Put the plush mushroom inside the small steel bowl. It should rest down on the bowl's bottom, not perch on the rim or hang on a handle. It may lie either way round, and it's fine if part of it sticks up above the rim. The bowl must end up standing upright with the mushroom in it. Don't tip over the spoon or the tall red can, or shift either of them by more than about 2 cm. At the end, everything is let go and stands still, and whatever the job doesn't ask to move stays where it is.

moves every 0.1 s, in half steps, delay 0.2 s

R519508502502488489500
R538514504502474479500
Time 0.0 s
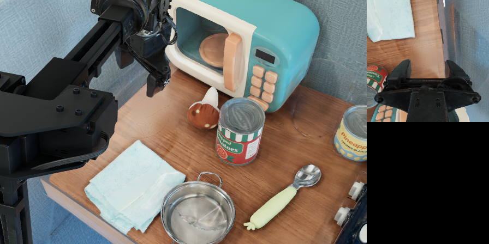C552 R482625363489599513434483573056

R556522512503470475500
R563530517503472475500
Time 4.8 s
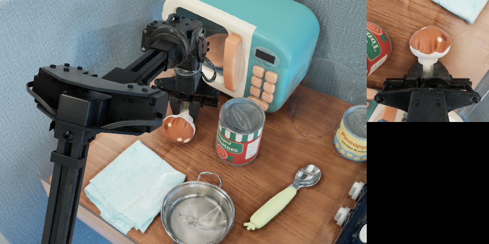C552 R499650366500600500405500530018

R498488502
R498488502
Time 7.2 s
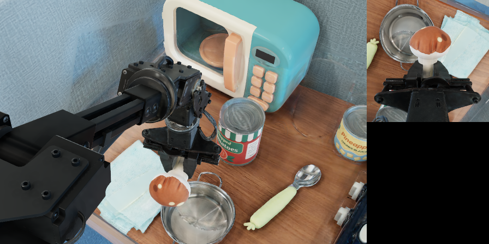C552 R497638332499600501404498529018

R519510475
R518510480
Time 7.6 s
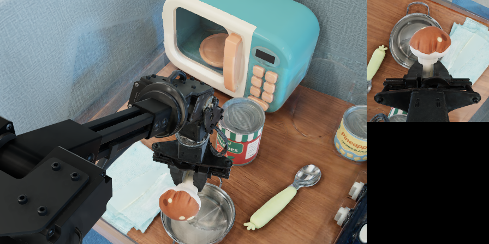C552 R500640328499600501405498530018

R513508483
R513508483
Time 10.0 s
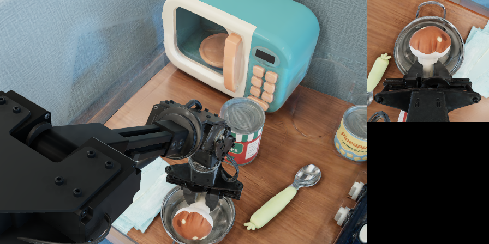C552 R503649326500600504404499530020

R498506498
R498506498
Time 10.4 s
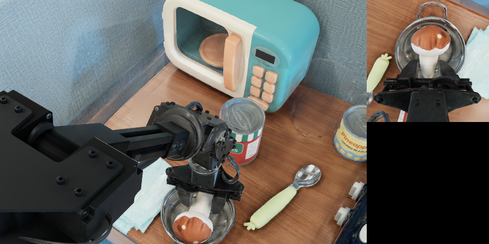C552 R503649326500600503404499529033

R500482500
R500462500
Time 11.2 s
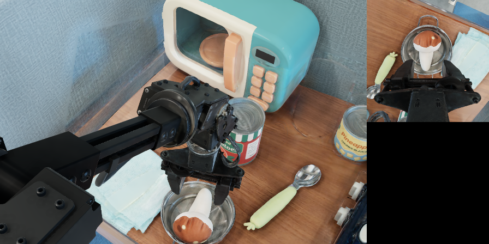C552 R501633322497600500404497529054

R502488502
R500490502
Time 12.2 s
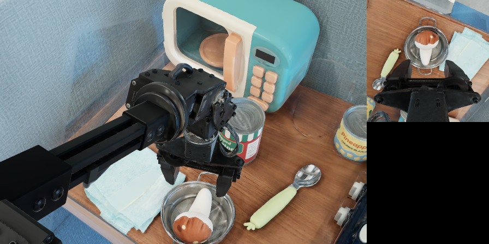C552 R501629322499600502404498529054

hold
hold
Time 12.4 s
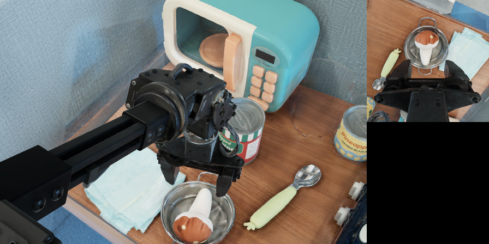C552 R501629322499600502404498529054

hold
hold
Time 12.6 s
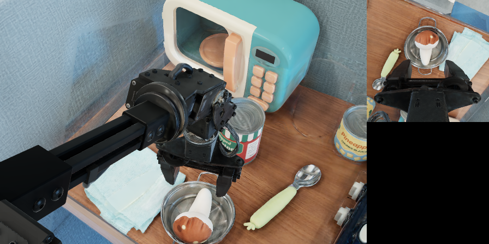C552 R501629322499600502404498529054

hold
hold
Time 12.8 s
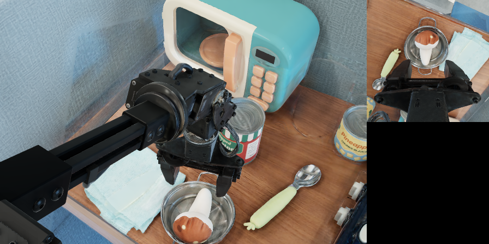C552 R501629322499600502404498529054

hold
hold
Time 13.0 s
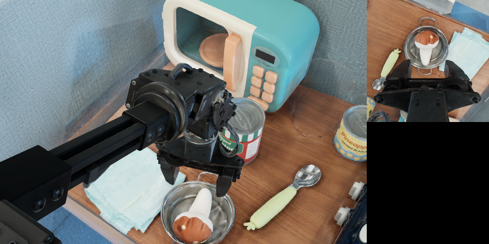C552 R501629322499600502404498529054

hold
hold
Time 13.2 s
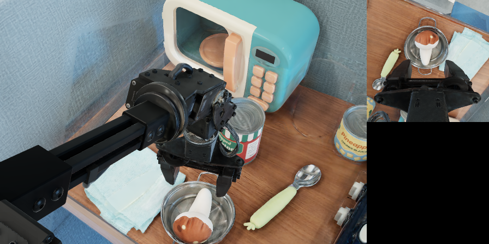C552 R501629322499600502404498529054

done
